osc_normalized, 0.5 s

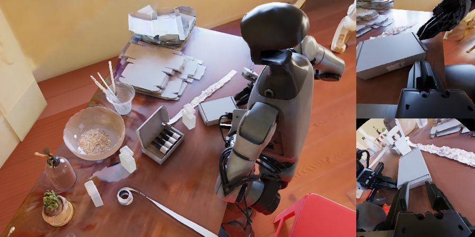R 128 -144 25, 56 71 -43, 54 -70 -47, 33. L 101 -74 11, 34 -85 -41, -93 -38 0, 4. Camera -60 646 1005, 28 -51 -81, -88 -48 0

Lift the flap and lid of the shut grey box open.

[0.000, 0.000, 0.000, 0.005, 0.002, 0.000, 0.19, 0.017, -0.018, 0.038, -0.008, -0.018, -0.007, 0.93]
